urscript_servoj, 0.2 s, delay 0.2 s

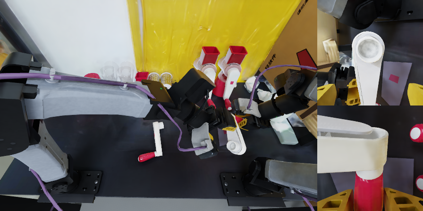R joints -18 70 47 -65 -28 -106, 201 -292 100, 17 45 -88, 99 -6 16, 26. L joints -68 102 74 -11 28 102, 112 -174 170, -18 -81 -56, -2 57 -82, 66. Camera -82 9 553, 61 1 -79, 1 -100 0
servoj([-0.3079, 1.2257, 0.8131, -1.1265, -0.4959, -1.8469]) # right
rq_move(183) # right
servoj([-1.1843, 1.7849, 1.2920, -0.1958, 0.4914, 1.7884]) # left
rq_move(74) # left

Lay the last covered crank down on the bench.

servoj([-0.2372, 1.2060, 0.7809, -1.0714, -0.4798, -1.7624]) # right
rq_move(255) # right
servoj([-1.1782, 1.7434, 1.2690, -0.2114, 0.4954, 1.7913]) # left
